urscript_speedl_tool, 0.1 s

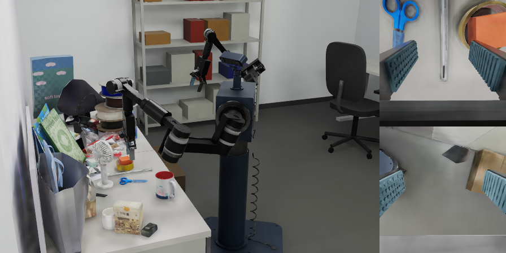R 33 707 2638, -29 96 4, -49 -19 85, 84. L -278 816 1842, 0 100 0, -32 0 95, 61. Base. Head 50 37. Camera 911, 0 34 94, 100 0 0

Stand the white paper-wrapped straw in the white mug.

speedl(in_tool([0.000, 0.000, 0.000, 0.00, 0.00, 0.00]), a=5) # right
rq_move(0) # right
speedl(in_tool([-0.068, 0.007, 0.049, 0.00, 0.00, 0.00]), a=5) # left
rq_move(181) # left
set_base([0.000, 0.000, 0.00])
set_head([0.00, 0.00])
